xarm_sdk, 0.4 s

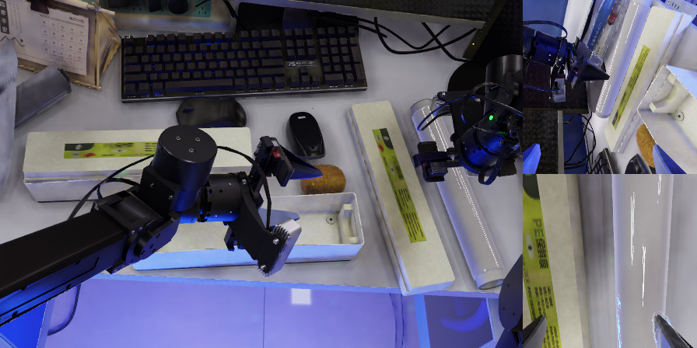R 437 -387 87, 17 6 -98, 11 -99 -4, 70. L 357 -135 176, 19 -93 -33, -33 25 -91, 76. Camera 9 -11 848, 49 -10 -87, -5 -100 8
right.set_servo_cartesian([436.9, -386.7, 86.9, -177.7, -10.3, 6.0])
right.set_gripper_position(696)
left.set_servo_cartesian([356.6, -134.8, 175.7, -109.8, -15.2, -163.3])
left.set_gripper_position(753)

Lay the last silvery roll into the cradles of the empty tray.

right.set_servo_cartesian([440.3, -407.6, 84.8, -176.1, -20.3, 6.6])
right.set_gripper_position(628)
left.set_gripper_position(739)
